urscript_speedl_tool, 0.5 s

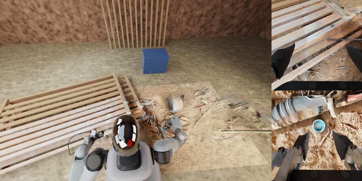R 431 1508 529, -16 99 1, 3 -1 100, 42. L -390 1126 375, 17 58 80, 98 0 -21, 92. Camera 1562, 0 77 63, 100 1 0

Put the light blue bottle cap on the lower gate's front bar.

speedl(in_tool([0.000, -0.003, 0.050, -0.01, 0.02, 0.00]), a=5) # right
rq_move(135) # right
speedl(in_tool([0.000, 0.000, 0.000, 0.00, 0.00, 0.00]), a=5) # left
rq_move(0) # left
